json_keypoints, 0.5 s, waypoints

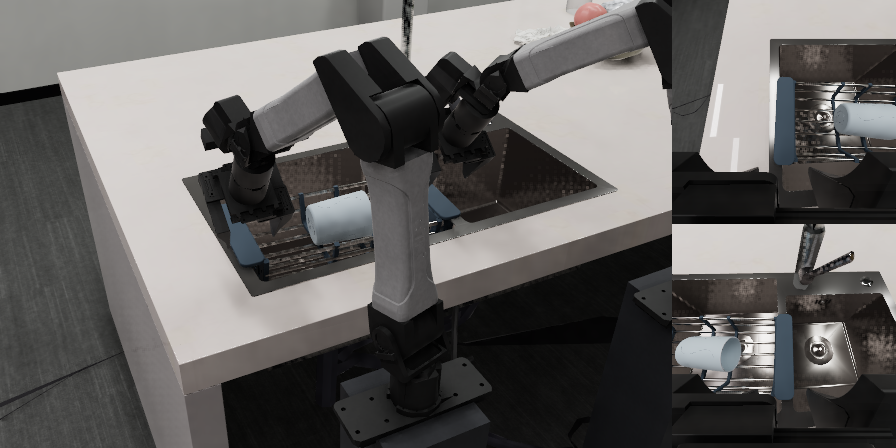R 379 -42 79, 62 -5 -79, -6 -100 2, 73. L 377 329 64, 57 -4 -82, -4 -100 3, 73. Camera -549 622 723, 75 -36 -55, -43 -90 0
{"right": {"points": [305.2, -35.3, 173.3, 381.7, 4.7, 78.0, 376.4, -87.9, 80.1]}, "left": {"points": [308.6, 334.8, 162.4, 375.2, 282.8, 65.2, 378.9, 376.1, 62.7]}}

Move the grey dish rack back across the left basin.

{"right": {"points": [373.9, -35.6, 135.1, 450.9, 4.9, 40.4, 445.7, -87.7, 41.9]}, "left": {"points": [378.3, 336.0, 137.9, 449.5, 284.7, 43.7, 454.0, 378.0, 42.5]}}
